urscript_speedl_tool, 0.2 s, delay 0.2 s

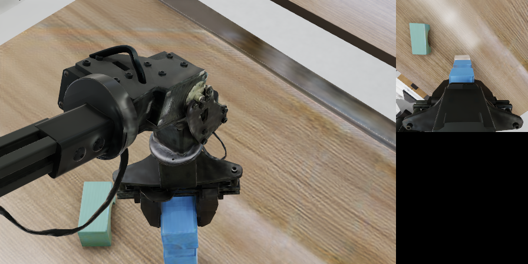R -16 476 294, 1 100 1, 100 -1 4, 30. Camera 596, 0 78 62, 100 0 0

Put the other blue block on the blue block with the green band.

speedl(in_tool([0.000, -0.001, 0.020, 0.00, 0.00, 0.00]), a=5)
rq_move(170)
